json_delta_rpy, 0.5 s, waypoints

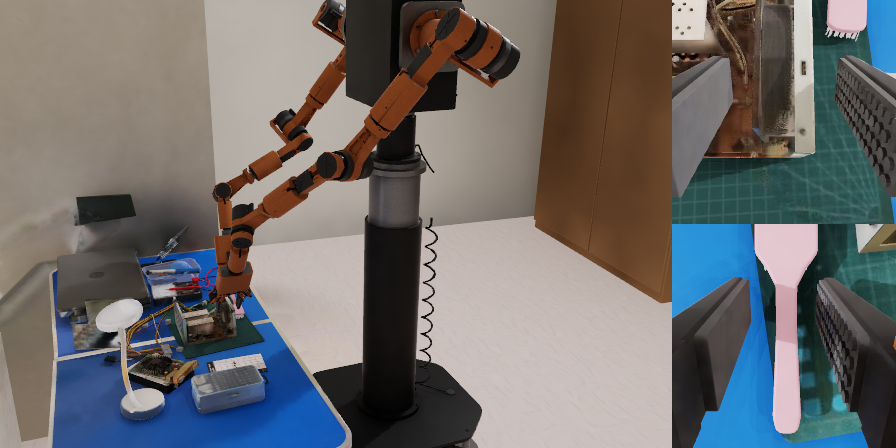R 391 -246 31, 3 42 -91, 100 -6 0, 30. L 442 -97 85, 2 -59 -81, -100 -4 0, 47. Base. Camera 759 1576 937, -33 -88 -34, -94 35 0

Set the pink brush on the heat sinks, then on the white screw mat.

{"right": {"position": {"x": 0.1, "y": -3.9, "z": 0.2}, "rotation": {"roll": 0.0, "pitch": -0.1, "yaw": 0.1}, "grip": 0.00}, "left": {"position": {"x": 0.2, "y": -1.3, "z": 1.9}, "rotation": {"roll": -0.3, "pitch": -0.4, "yaw": -0.1}, "grip": 0.00}}
